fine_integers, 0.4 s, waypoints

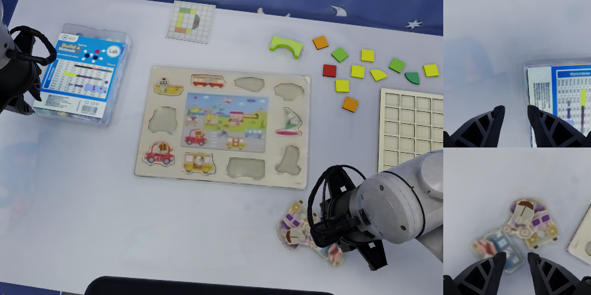R 212 -173 76, 0 15 -99, 88 46 7, 25. L 379 333 104, 0 0 -100, 98 -18 0, 24. Camera 81 -4 794, 33 2 -94, 7 -100 0
21197,-17342,7650,-15730,-26160,-1983,2535,37885,33346,10381,24143,20055,41,2374

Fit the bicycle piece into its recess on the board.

20172,-14019,3529,-10684,-27594,-5491,2443,37874,33372,10377,24138,20055,27,2358
